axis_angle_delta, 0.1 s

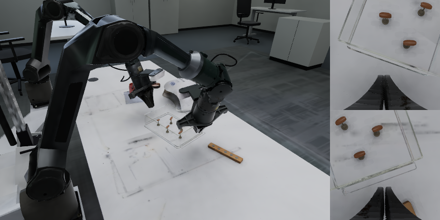R 419 -225 71, 15 40 -90, 99 -11 12, 0. L 361 6 64, 23 -34 -91, -83 -56 0, 0. Camera 58 -661 458, 42 76 -50, 88 -48 0

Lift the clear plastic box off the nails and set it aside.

right position: -0.3 0.9 -1.8; rotation: 0.28 0.79 -0.55 1.0
left position: 0.4 -1.0 -1.3; rotation: -0.44 -0.75 0.50 0.2
